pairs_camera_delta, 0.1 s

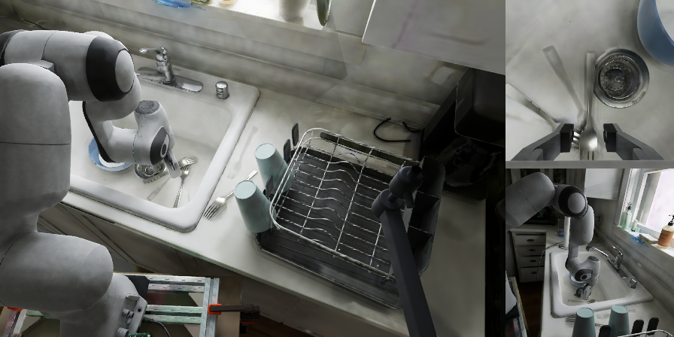R -292 -25 1148, 0 52 85, -48 -75 45, 33. Camera 848, 0 -51 -86

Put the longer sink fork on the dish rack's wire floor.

position x=-1 y=+6 z=+20 rotation rx=+0.2 ry=+0.1 rz=+0.0 grip=+1
